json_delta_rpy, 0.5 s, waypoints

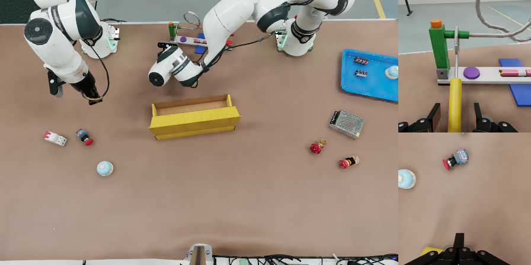R 438 -374 242, 0 0 -100, -94 -33 0, 1. L 38 -114 27, -84 15 -52, 17 99 1, 50. Camera 875 20 1044, -35 -1 -94, 0 100 -1

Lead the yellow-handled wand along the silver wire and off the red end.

{"right": {"position": {"x": 0.1, "y": 0.1, "z": 0.3}, "grip": 0.00}, "left": {"position": {"x": -1.5, "y": -1.3, "z": -1.1}, "rotation": {"roll": -0.5, "pitch": -0.2, "yaw": -0.5}, "grip": 0.55}}
